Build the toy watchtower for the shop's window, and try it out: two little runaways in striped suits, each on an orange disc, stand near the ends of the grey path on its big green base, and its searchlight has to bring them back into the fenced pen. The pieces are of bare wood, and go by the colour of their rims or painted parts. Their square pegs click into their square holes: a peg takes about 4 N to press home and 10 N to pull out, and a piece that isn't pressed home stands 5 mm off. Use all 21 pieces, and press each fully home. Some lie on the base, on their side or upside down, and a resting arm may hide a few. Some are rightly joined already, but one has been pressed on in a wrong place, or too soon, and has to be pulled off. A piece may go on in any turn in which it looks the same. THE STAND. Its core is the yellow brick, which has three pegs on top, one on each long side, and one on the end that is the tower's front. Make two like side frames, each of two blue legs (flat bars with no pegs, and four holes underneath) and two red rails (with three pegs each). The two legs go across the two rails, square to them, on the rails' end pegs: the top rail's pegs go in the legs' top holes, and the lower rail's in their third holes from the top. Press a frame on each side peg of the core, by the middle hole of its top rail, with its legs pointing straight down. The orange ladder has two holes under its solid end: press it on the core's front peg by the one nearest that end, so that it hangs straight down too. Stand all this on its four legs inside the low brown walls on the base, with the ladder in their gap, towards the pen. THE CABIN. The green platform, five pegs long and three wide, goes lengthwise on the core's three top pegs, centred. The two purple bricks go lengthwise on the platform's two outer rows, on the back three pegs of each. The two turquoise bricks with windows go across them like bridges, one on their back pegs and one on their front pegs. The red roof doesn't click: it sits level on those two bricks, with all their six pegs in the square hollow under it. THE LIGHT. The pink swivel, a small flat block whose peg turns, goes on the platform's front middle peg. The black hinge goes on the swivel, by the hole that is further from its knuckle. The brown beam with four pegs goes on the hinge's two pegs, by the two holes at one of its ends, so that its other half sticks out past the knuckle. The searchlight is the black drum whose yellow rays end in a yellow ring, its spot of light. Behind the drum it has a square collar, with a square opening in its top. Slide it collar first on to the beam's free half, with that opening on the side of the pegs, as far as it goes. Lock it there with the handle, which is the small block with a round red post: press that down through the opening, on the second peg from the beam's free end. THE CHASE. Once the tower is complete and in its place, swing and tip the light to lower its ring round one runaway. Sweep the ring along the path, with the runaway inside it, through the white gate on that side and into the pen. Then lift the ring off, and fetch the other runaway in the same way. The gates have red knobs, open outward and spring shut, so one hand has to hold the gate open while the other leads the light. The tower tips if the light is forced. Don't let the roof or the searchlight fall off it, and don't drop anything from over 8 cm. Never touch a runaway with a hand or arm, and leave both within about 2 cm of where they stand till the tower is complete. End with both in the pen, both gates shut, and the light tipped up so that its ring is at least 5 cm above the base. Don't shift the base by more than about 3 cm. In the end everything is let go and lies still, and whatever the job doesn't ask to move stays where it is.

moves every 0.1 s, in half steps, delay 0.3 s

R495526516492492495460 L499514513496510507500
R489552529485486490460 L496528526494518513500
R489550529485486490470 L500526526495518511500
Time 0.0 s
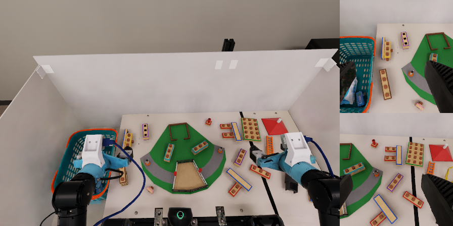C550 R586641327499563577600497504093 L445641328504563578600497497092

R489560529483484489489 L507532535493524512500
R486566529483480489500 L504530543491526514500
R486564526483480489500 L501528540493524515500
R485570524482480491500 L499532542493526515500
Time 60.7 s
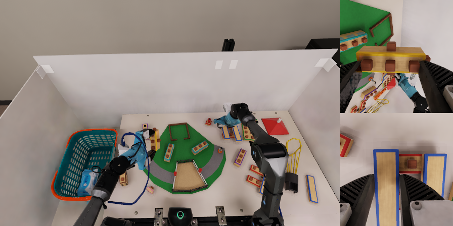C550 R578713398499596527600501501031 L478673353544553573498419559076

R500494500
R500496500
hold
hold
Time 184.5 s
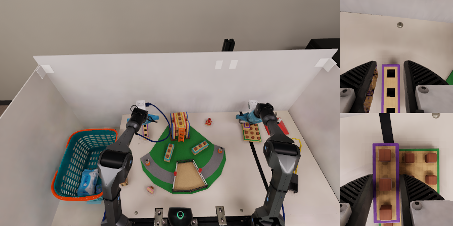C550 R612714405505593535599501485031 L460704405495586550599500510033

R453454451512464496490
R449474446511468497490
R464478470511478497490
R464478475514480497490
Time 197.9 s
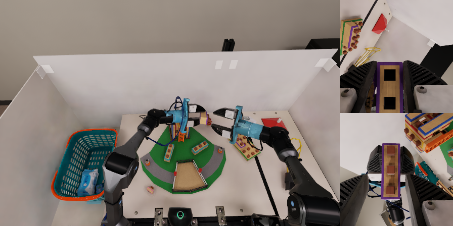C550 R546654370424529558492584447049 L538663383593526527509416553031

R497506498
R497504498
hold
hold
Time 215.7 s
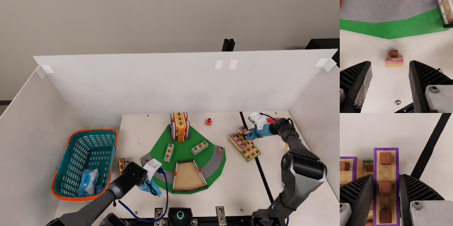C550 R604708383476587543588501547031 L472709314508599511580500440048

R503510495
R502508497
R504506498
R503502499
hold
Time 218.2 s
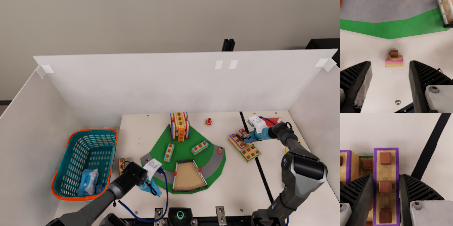C550 R604713381477587544589500546031 L472709314508599511580500440048

R508502495498500496490
R503508495497500498490
R497512498497500501490
R495538482492498505490
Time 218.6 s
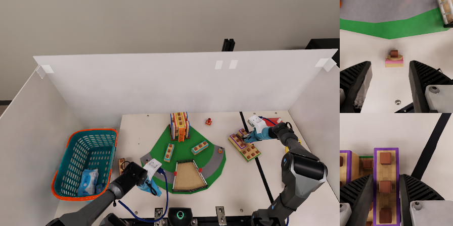C550 R604713381477587544589500546031 L472709314508599511580500440048

R492564467487498506490
R493570462484498507490
R489586450475496510490
R487604438466494512490
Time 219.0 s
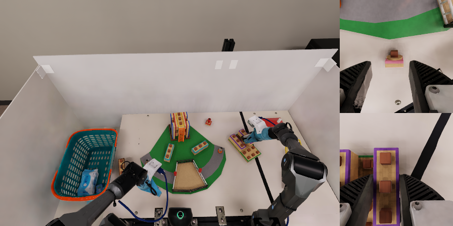C550 R604713381477587544589500546031 L472709314508599511580500440048

R481600441462494507490
R475594449461494499490
R500500500500500500490
R500500500500500500490
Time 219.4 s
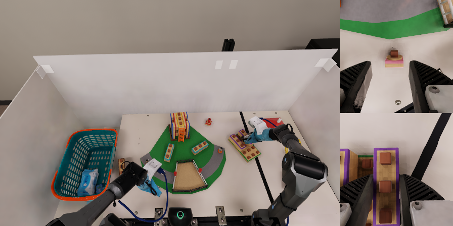C550 R604714381475586545589501546031 L472709314508599511580500440048

R498512496
R496510495
R496510495
R494508499496498500490 L499506494500498500500
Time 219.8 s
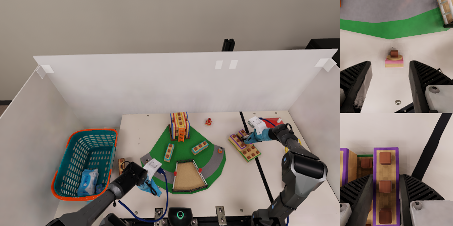C550 R604715381476586544589501546031 L472709314508599511580500440048

R492506502495498497490 L497512486
R494506501495498497514 L497510489
R497508501495498497506 L499504497
R499494497 L503496507507496497500
R501480494 L506494509507496497500
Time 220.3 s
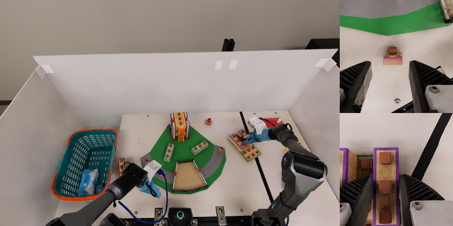C550 R604715381476587544589501546032 L471710312507599509580500440048

R503470492 L505494510507498497500
R501462491 L505494510505498496500
R501464491 L505494508505498496500
R503470492 L503496507
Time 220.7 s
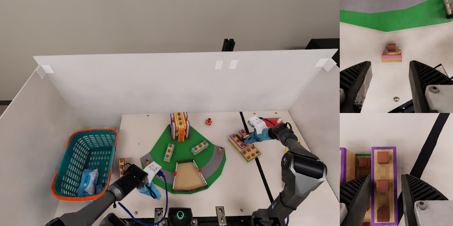C550 R605714381478588543589500546037 L471711311506599508580500440048

R504474493 L502498504
R504476493
R503476495
R503476495
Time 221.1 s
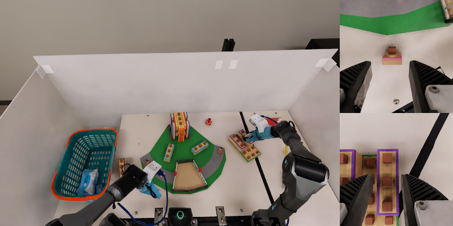C550 R605709379477588543589501546037 L471710312508599510580500440048

R503480495
R502486497
R502490497
R501494498
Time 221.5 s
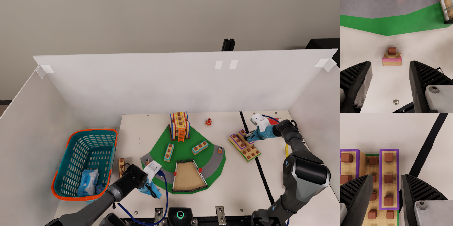C550 R605706379477588542588501547037 L471710312508599511580500441048

R501494498
R503494499
R503494499
R503494499
hold
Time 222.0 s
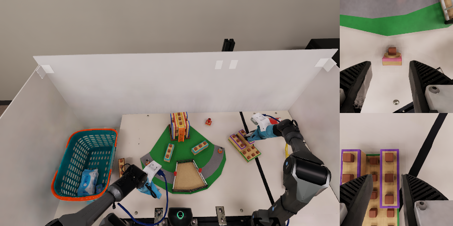C550 R605705378477588542588501547037 L471710312508599511580500441048

hold
hold
hold
hold
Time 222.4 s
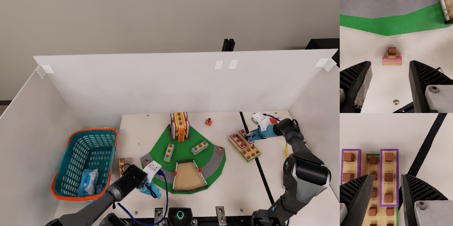C550 R605705378477588541588501547037 L471710312508599511580500441048

L497518501
L497532501
L497532501
L499532502499498502500
L499530502
L499530502
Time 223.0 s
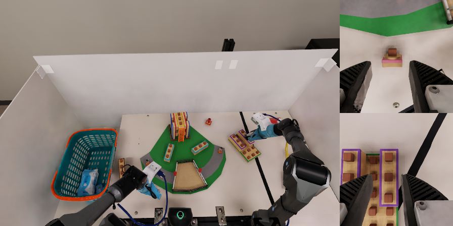C550 R605705378477588541588501547037 L471713312508599512581500441048

L498528499
L498524499
L498524499
L498520499
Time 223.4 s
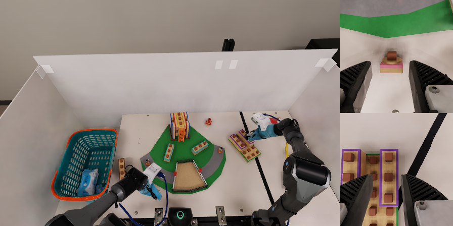C550 R605705378477588541588501547037 L471717313508599512581500442048

L498518499
L497516498
L497512498
L497508498
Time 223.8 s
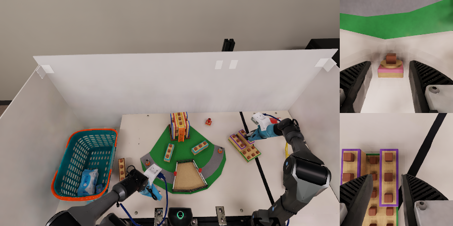C550 R605705378477588541588501547037 L471720313508599512581500442048

L497506498
L497506498
L497506498497500501460
L497506498497500501460
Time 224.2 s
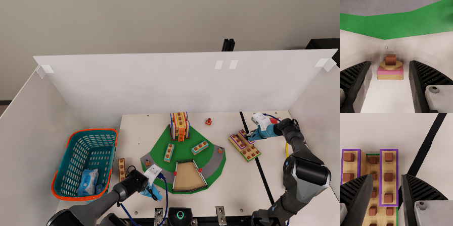C550 R605705378477588541588501547037 L471721313509599512581500442048

L498504499499502502465
L498502499499502502470
L500502500499502502470
L501504498499502502470
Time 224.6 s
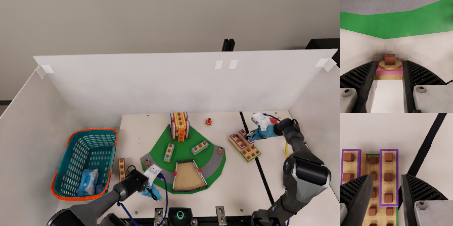C550 R605705378477588541588501547037 L471721313508599511582500442030

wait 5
R482472496499500506491 L502478501505506496490
R466444490494498513491 L504454505510512492490
R455424488491498518494 L510446514514518490490
R450420485490498520500 L516446524517522487490
R448424481490498520500 L521450530518524486490
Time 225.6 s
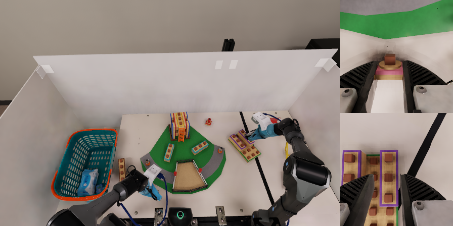C550 R605703378476588542588502547032 L471720313509599512581500441030

R427428473493502522500 L535438550523528482490
R408426470498506522500 L547426572528532478490
R396446470498504525500 L549428576528530478490
R394468469494502525500 L545438568527528479490
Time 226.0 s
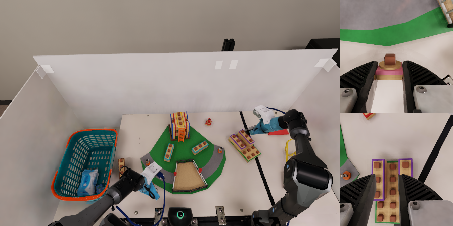C550 R598689376467587538588513546029 L473714316515597518573501432030

R400490468491500525500 L538450557523526482490
R401502469488498523500 L536454551521524482490
R401504469488498523500 L536454551522524483490
R403506470485496524500 L535452553522524483490
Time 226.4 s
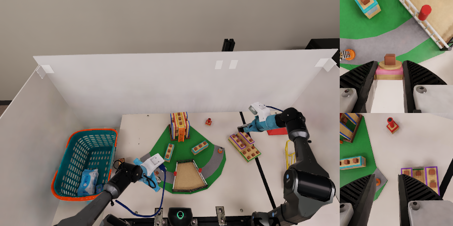C550 R584679372459583539587522544029 L479704327529592527561504421030

R403506470485496524500 L535452553522524483490
R404506468485496524500 L535452553522524483490
R403504467485496524500 L535452553522524483490
R404504468482494524500 L535450553523524482490
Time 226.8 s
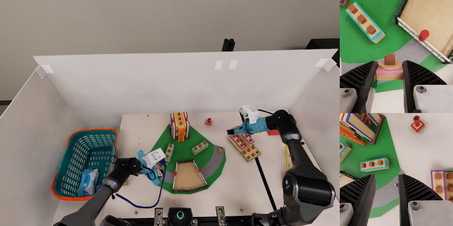C550 R567679367448579532583536543029 L484699335542585531549508413030

R406504469482494524500 L535450553523524482490
R406506469481494523500 L536450548521524482490
R404508468482496522500 L526462530513518487490
R404510468483496523500 L519472512506510490490
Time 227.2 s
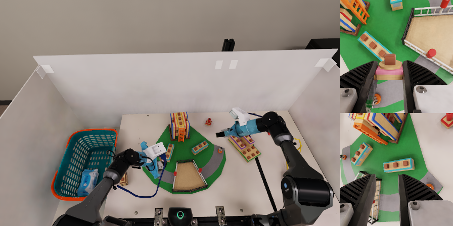C550 R555678363440576526577547543029 L488694343551579534539514409030

R406510469484498521500 L513482499501506494490
R407510472487500520500 L511484497501504494490
R408510473487502520500 L509486496500504496490
R408510473487502520500 L509486496500502496490
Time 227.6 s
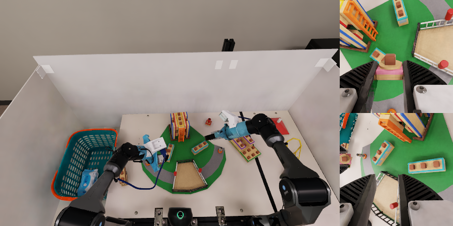C550 R540678358431570518570558541029 L491690348557574536533520408030

R410508474488502519500 L508488498
R410508474489500517500 L506490499
R418510477489502514500 L503492499
R438512482489502510500 L501496498
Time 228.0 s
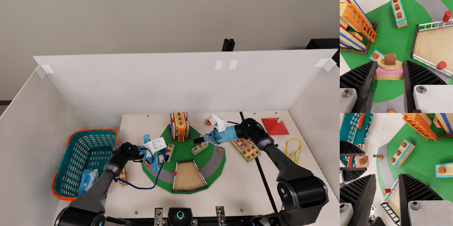C550 R525678353424564514563567539029 L491689348558573536532519407030

R449516487489502510500
R456518491489502510500
R458520492492502509500
R463520491493500507500
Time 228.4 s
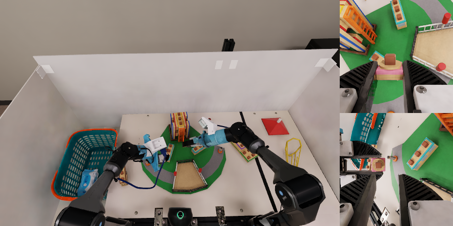C550 R513677350420558512558573537029 L492689348559573535532519407030

R469518493494500506500
R475518494494500506500
R476518492495500504500
R478518493495500504500
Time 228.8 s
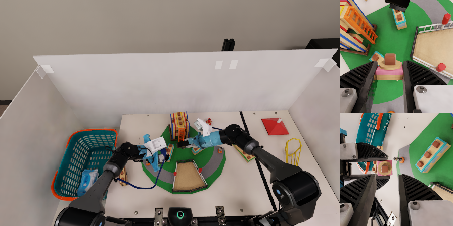C550 R507678349417555511555576534029 L492689348559572536532519407030

R478518493495500504500
R483518494493500503500
R487518494
R490518496
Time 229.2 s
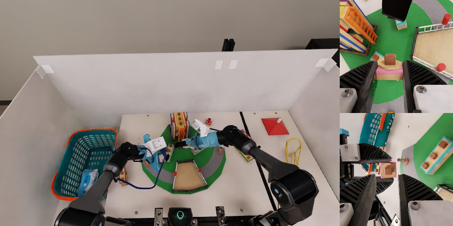C550 R504678348415552510553578534029 L492688348559572536533519407030

R494516499
R495516497
R497514498
R497514498
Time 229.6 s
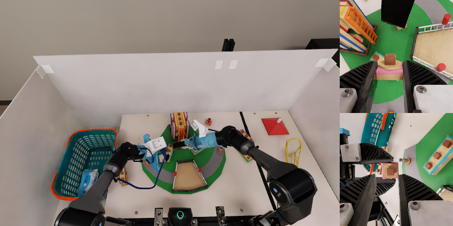C550 R503678348415552509552579533029 L492688348559572536533519407031

R497514498
R497510498
R498506499
hold
hold
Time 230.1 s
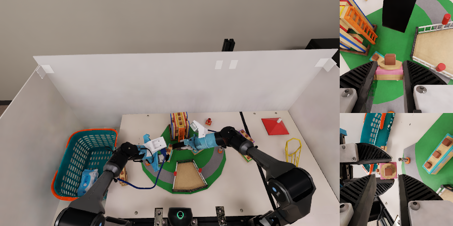C550 R502680348415552509552580531029 L492688348559572536533519407031

hold
R486506500501498503500
R474510500501496506500
R471512501501496506500
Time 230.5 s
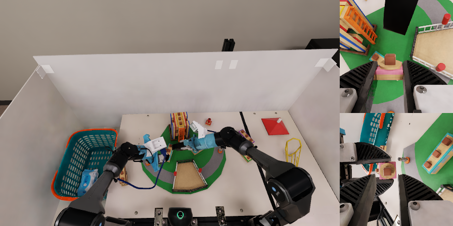C550 R502680348415552509552580531029 L492689348559572536533519407031

R475510503
R477508502
R479504503
R481502504
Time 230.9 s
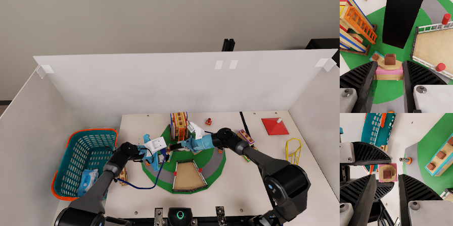C550 R499683348414550507550581532029 L492688348559572536533519407031

R482500505
R483498508
R486496508
R487494509
